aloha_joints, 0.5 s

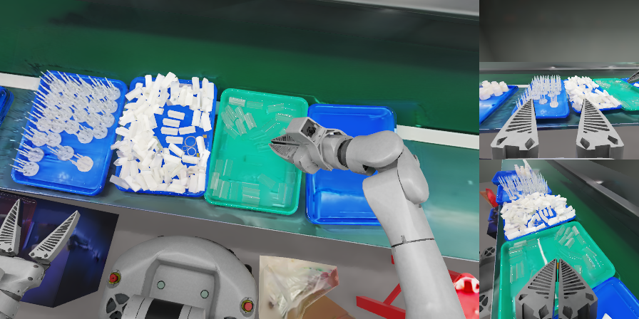R joints 21 -60 -82 -78 39 -23 57, 609 -216 92, 20 54 -82, 94 -35 0, 4. L joints 127 -3 -8 -163 -6 18 -5, 341 257 172, 93 -1 -37, 0 -100 1, 119. Camera 354 -165 947, 23 4 -97, 19 -98 1
[2.219, -0.054, -0.145, -2.846, -0.106, 0.313, -0.096, 0.99, 0.370, -1.050, -1.435, -1.366, 0.674, -0.402, 0.995, 0.04]

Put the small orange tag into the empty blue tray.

[2.219, -0.054, -0.145, -2.846, -0.106, 0.313, -0.096, 0.99, 0.199, -1.326, -1.290, -1.445, 0.762, -0.432, 0.899, 0.02]
